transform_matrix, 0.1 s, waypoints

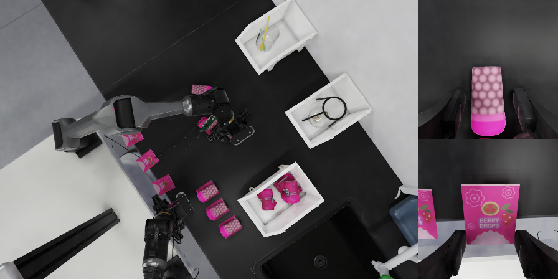R 118 -104 26, -1 -1 -100, -3 -100 1, 52. L 452 -2 18, 1 -42 -91, -100 -1 -1, 51. Camera 336 -26 935, 4 6 -100, 82 -57 0
right matrix: 0.999 -0.031 -0.008 0.118 -0.031 -1.000 -0.005 -0.104 -0.008 0.006 -1.000 0.026; gripper: 0.052
left matrix: 0.005 -1.000 0.013 0.452 -0.908 -0.009 -0.419 -0.002 0.419 -0.009 -0.908 0.018; gripper: 0.051

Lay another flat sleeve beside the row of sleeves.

right matrix: 0.999 -0.042 -0.012 0.156 -0.042 -0.999 -0.002 -0.087 -0.012 0.003 -1.000 0.064; gripper: 0.048
left matrix: 0.011 -1.000 0.016 0.453 -0.910 -0.016 -0.414 -0.001 0.414 -0.010 -0.910 0.016; gripper: 0.052
